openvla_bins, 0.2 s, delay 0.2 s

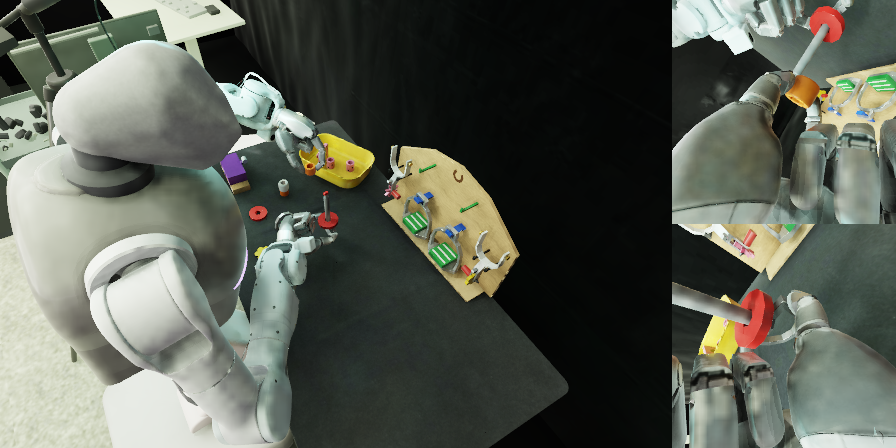R -24 1 1066, 85 -36 38, 51 72 -47, 64, tips -57 -60 202, -56 -139 201, -27 -79 96, -7 -82 91, 12 -87 82. L -69 -143 1001, 20 94 27, 95 -25 17, 25, tips -49 78 194, -50 114 195, -26 79 97, -7 82 92, 11 86 82. Camera 926, 0 -63 -78

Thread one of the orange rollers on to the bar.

128 128 128 128 128 128 57 128 128 128 128 128 128 128 128 128 128 128 128 128 128 128 133 133 123 128 133 134 0 128 128 128 128 128 128 128 128 128 128 128 128 128 128 128
